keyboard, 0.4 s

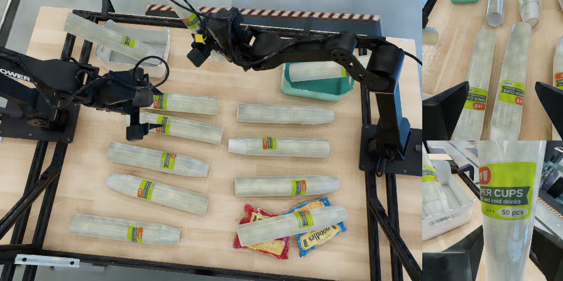R -15 761 568, -52 47 72, 69 -27 67, 49. L -126 781 336, 66 74 13, 3 15 -99, 80. Camera 891, 1 95 31, 100 -1 0

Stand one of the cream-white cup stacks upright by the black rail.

R> a14 r7 w23 i10 e7 j22 x41 L> d19 f21 s22 i4 e7 j13
